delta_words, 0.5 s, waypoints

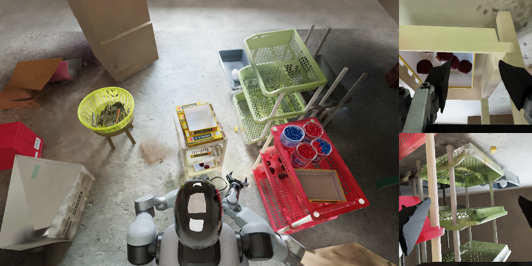R 264 1370 542, 33 47 82, -91 -7 41, 90. L -3 1491 572, -14 82 55, -96 1 -27, 51. Camera 1666, 0 85 53, 100 0 0

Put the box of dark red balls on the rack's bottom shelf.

R right 0 tipaway 0 open 1 L up 2 away 1 tipaway 0 open 39
